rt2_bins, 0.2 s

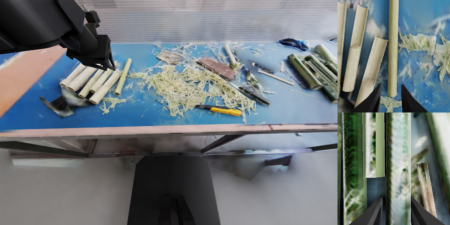R 502 -712 14, 43 -5 -90, -15 -99 -1, 36. L 527 240 97, 35 -1 -94, -1 -100 0, 28. Base. Camera 219 26 305, 50 0 -86, 0 -100 -1

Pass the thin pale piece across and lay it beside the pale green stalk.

0 125 130 132 129 134 128 141 128 128 128 128 128 128 184 128 128 128
